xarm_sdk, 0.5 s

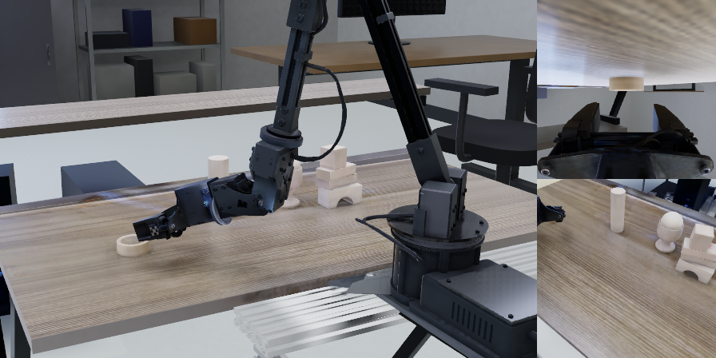R 269 212 43, 76 57 -32, -60 80 0, 52. Camera -542 491 345, 85 -45 -28, -47 -88 0
arm.set_servo_cartesian([269.3, 212.4, 43.0, 179.7, 71.1, -143.4])
arm.set_gripper_position(850)

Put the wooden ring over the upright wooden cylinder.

arm.set_servo_cartesian([283.4, 224.1, 27.8, 180.1, 70.3, -143.0])
